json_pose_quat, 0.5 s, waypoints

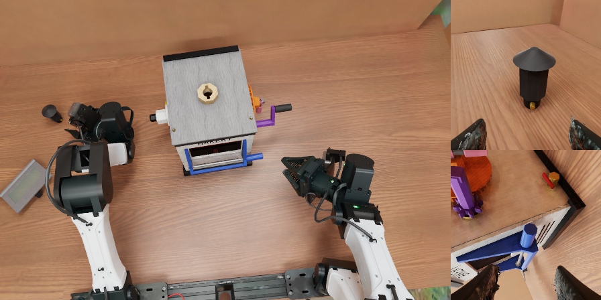R 280 -179 144, 61 67 -43, -45 -16 -88, 37. L 503 412 52, 40 90 -19, 91 -41 2, 59. Camera 54 -9 947, 34 -2 -94, -9 -100 -1
{"right": {"position": [0.280, -0.179, 0.144], "rotation": [0.515, -0.750, 0.393, -0.136], "gripper": 0.037}, "left": {"position": [0.503, 0.412, 0.052], "rotation": [0.341, -0.642, -0.425, -0.540], "gripper": 0.059}}

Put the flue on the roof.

{"right": {"position": [0.282, -0.165, 0.134], "rotation": [0.543, -0.712, 0.433, -0.104], "gripper": 0.036}, "left": {"position": [0.509, 0.415, 0.055], "rotation": [0.344, -0.641, -0.421, -0.541]}}
